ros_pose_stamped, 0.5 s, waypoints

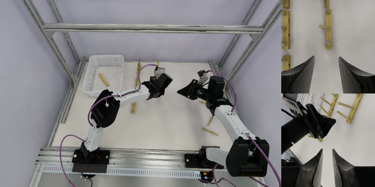R 320 -175 218, 65 67 -36, 32 -67 -67, 16. L 402 -49 130, 79 -7 -61, -10 -99 -3, 45. Camera -181 15 928, 56 3 -83, 4 -100 -1
right_pose: {position: {x: 0.3204, y: -0.1753, z: 0.2175}, orientation: {x: -0.824, y: 0.003, z: -0.394, w: 0.407}}
right_gripper: {position: 0.0159}
left_pose: {position: {x: 0.4021, y: -0.0494, z: 0.1297}, orientation: {x: 0.895, y: -0.052, z: 0.442, w: 0.011}}
left_gripper: {position: 0.0446}

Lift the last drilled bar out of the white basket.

right_pose: {position: {x: 0.3202, y: -0.1753, z: 0.2173}, orientation: {x: -0.824, y: 0.003, z: -0.394, w: 0.407}}
right_gripper: {position: 0.0152}
left_pose: {position: {x: 0.4201, y: 0.0090, z: 0.1918}, orientation: {x: 0.892, y: 0.008, z: 0.451, w: -0.015}}
left_gripper: {position: 0.0445}
